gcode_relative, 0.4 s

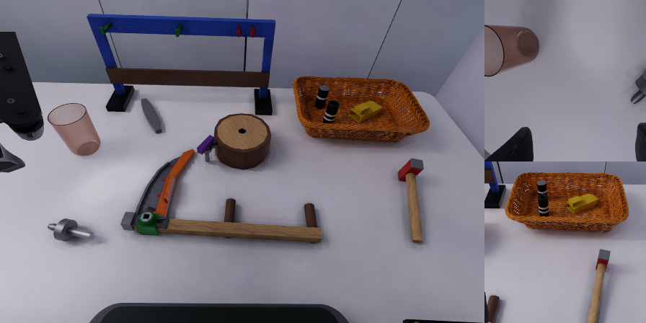R 109 -299 274, 87 -1 -50, 0 -100 2, 100. L 212 267 205, 39 6 -92, -81 -46 -37, 63. Camera -19 -18 439, 65 -3 -76, 0 -100 3

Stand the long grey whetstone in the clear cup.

T2 G91 G1 X34.0 Y-16.8 Z-23.7 A9.1 B5.8 C-12.7 S63.2
